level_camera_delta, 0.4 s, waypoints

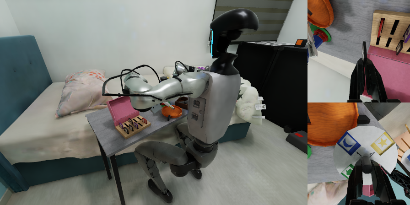R 79 355 673, -40 85 -34, -11 -41 -91, 15. L -46 350 595, 7 87 48, -76 36 -55, 3. Camera 563, 0 49 87, 100 0 0

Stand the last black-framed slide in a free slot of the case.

R500500500500500500485 L479523483481492522497
